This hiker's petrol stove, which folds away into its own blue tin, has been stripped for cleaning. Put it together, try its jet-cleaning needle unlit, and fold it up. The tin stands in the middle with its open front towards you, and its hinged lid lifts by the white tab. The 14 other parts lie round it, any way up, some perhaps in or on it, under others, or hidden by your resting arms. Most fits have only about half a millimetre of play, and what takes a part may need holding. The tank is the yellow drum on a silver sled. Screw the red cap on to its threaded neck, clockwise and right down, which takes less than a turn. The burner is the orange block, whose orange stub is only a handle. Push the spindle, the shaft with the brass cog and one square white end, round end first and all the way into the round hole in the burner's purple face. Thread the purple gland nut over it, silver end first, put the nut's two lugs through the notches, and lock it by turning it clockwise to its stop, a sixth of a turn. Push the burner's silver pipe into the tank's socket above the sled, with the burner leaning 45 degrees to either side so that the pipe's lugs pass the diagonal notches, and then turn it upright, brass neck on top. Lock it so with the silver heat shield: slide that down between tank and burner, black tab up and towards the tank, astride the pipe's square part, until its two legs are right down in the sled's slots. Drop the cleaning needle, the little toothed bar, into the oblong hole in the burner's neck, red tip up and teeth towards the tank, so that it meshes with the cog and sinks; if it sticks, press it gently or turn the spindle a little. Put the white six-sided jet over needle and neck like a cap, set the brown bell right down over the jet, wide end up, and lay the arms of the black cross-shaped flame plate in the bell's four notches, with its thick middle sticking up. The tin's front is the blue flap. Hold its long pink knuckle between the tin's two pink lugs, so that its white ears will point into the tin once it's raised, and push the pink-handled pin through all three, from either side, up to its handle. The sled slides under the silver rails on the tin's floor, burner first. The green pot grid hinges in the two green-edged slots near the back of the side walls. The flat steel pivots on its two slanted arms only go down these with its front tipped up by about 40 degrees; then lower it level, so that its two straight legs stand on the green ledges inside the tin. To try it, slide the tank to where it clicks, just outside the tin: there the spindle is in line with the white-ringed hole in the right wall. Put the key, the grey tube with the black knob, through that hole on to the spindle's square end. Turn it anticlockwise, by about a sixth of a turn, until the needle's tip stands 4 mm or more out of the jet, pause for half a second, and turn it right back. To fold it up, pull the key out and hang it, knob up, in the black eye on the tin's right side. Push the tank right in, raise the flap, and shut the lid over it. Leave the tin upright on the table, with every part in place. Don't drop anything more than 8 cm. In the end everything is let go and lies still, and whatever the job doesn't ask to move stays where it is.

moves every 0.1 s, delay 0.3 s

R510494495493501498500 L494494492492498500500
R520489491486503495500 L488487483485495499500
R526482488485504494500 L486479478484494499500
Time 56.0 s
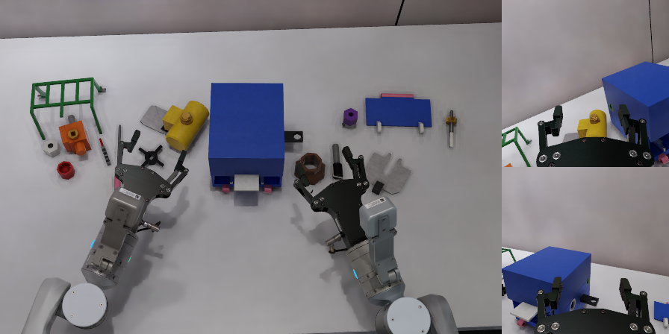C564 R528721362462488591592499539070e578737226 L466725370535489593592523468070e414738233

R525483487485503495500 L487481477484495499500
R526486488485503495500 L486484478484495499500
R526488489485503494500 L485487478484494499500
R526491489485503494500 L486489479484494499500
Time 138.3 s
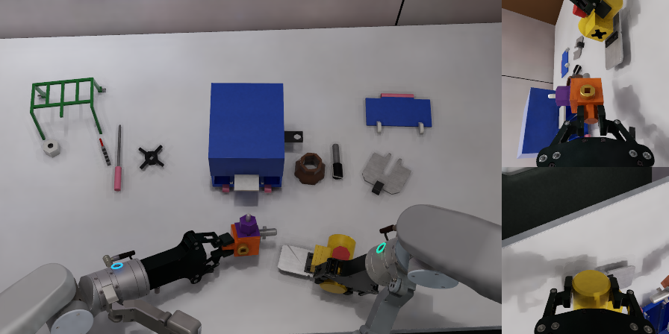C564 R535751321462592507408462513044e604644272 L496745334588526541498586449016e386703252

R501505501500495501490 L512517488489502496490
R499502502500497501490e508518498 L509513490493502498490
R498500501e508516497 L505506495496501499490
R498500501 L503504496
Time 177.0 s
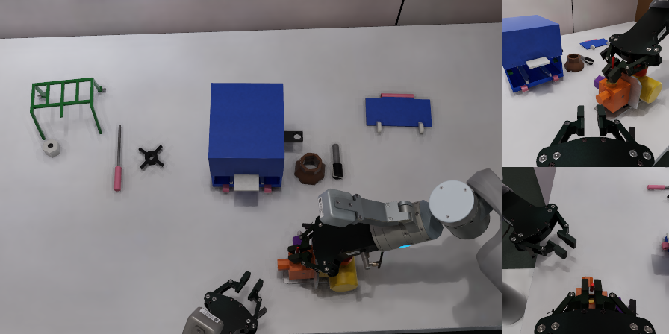C564 R515742330415553495495502600006e610689267 L502746323553509584585499447016e394722241

R500500501500500500510
hold
hold
hold
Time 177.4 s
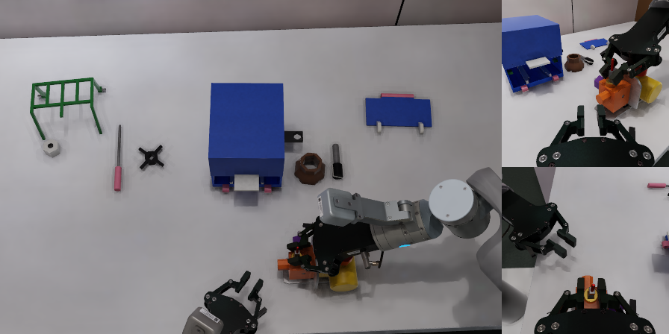C564 R516742330416553494495502600017e610688267 L502746323553509584585499447016e394722241

hold
R504496500
R508492500
R513487501
R514483501
R511486502
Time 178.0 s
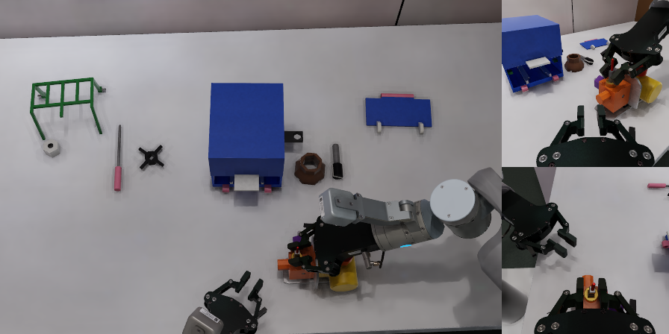C564 R517741330416553494495503600017e611688266 L502746323553509584585499447016e394722241

R507490502
R503495501
R502497501
hold
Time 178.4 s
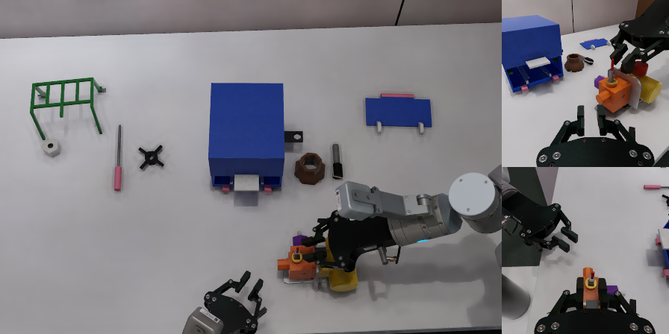C564 R521737330416553494495503600017e613686265 L502746323553509584585499447016e394722241

hold
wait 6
R503496496 L505495502500502500500
R507491493 L511491504501504500500
R513486488 L519481509501507500500
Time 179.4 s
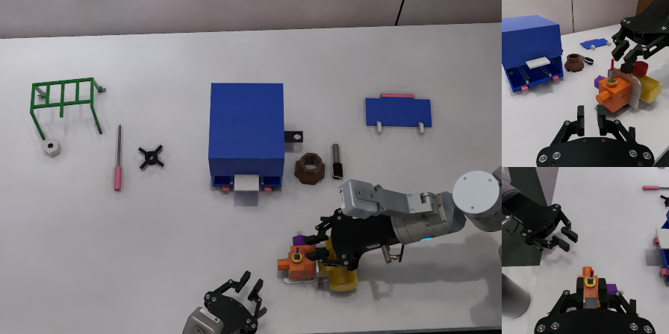C564 R522736330416553494495502600017e614685264 L503746323554509584584499446016e394722242

R518484485 L525477512500509500500
R520499483 L524475514501508500500
R520515483 L522479514502507500500
R514518486 L519487514501505500500
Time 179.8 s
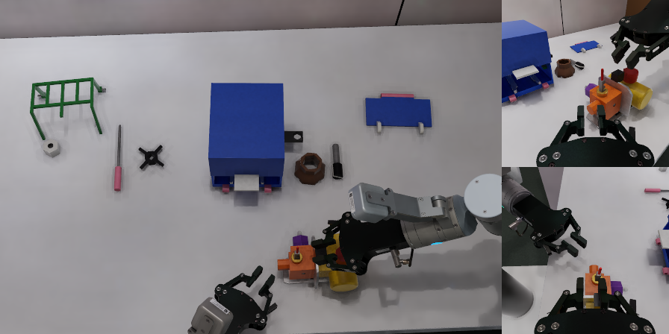C564 R526731326415553494495502600017e616683260 L510741325561510579579499439016e396721245

R509514491 L516493515
R503507496 L511497512
R501504498e501495501 L508499509
R500502499e500495502 L503500505
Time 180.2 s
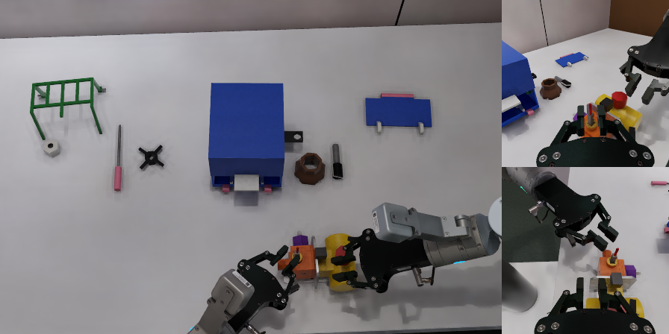C564 R532735321415553495495502600017e620682255 L518735330566509574574500433016e399720251

hold
L500500500500501500484
L500500500500501500484
L498500501500500500492
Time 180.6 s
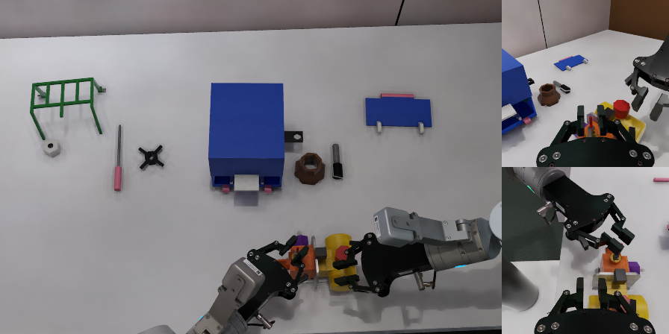C564 R532736321416553495495502600017e620681255 L520735333567509574574500433016e402720254

hold
hold
hold
hold
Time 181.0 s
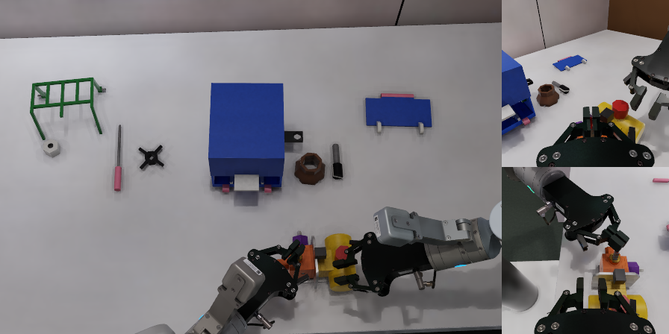C564 R532736321416553495495502600017e620681255 L520735333567509574574500433003e402720254

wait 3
L501503500
L501505500
L501508499
L501510498
L501512498
L502509498
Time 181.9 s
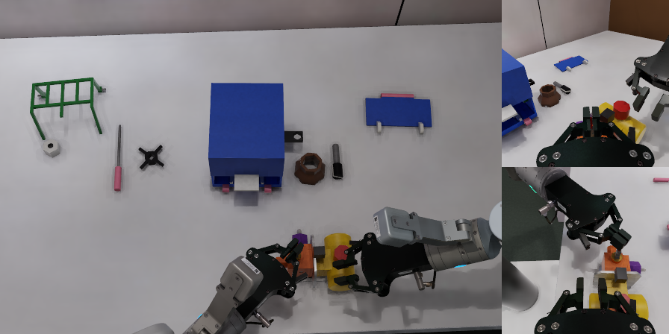C564 R532736321416553494495502600017e620681255 L519735333567508574574500433003e402720253

L502509498
L502509498
L502509498
L502509498
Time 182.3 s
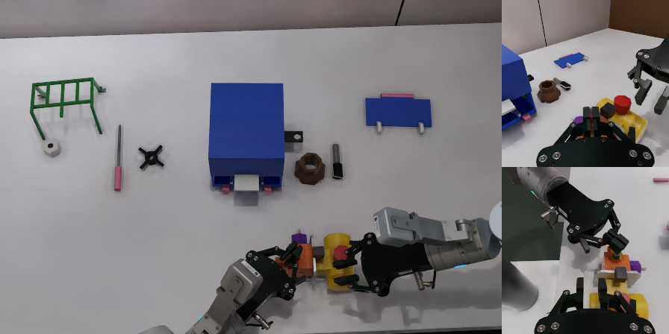C564 R532736321416553494495502600017e620681255 L519738333567509574574500433003e402721253

L502509498
L502509498
L502507498
L502504497
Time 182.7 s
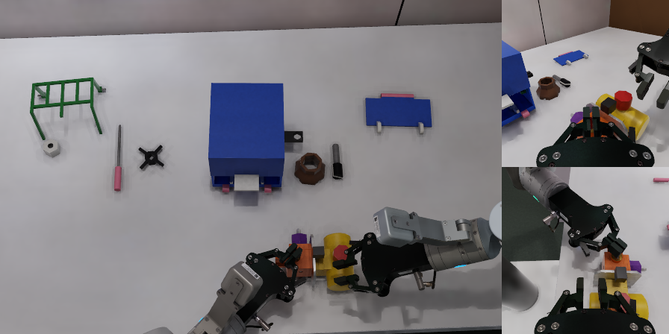C564 R532736321416553494495502600017e620681255 L519741333567509574574500433003e403722253

L502503497
L502503497
L502503497
L502503498
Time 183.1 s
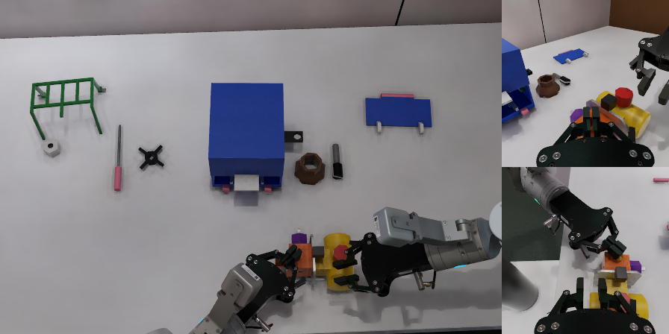C564 R532736321416553494495502600017e620681255 L519742333567509574574500433003e403722253

L502503498
L502502498
L500500500
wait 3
L500500500500500500514
L500500500500500500512
L500500500500500500510
L499498501
L499498501
L500498501
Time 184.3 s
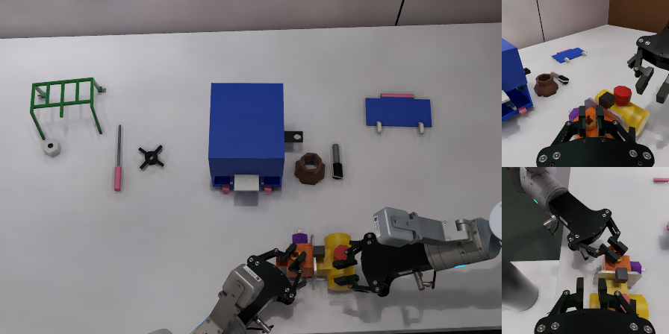C564 R532736321416553494495502600017e620681255 L520743333567509573574500433014e403722253

L500498501
L496493498
L492489495
L484486494500498500500
L479485493499497500500
L465493506497494501500
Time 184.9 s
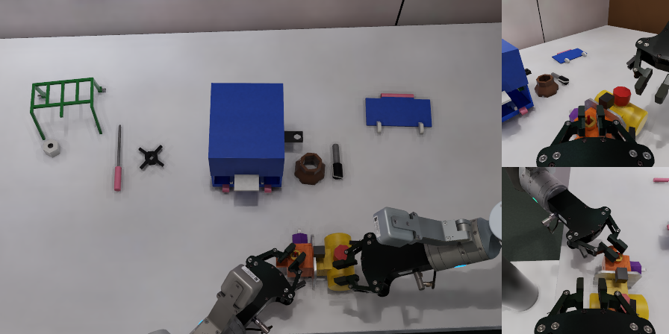C564 R532736321416553494495502600017e620681255 L518741332567509573574499432014e401721252

L453503519495490502500
L441509530494487503527
L438509532493486503527
L434510534493486503519
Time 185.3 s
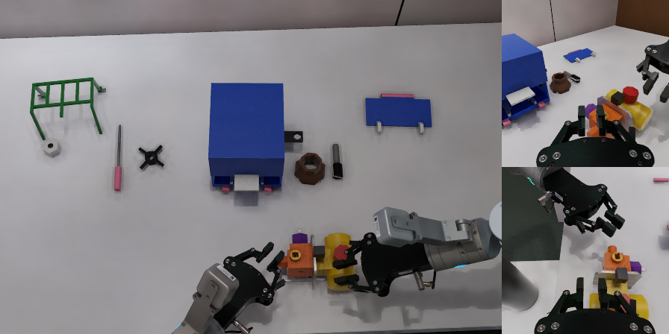C564 R532736321416553494495502600017e620681255 L505738334560513579579498439014e394717248

L434509534494486503500
L433510535493485504500e489493490
L434509535493485503500e493496492
L434509534493485503500
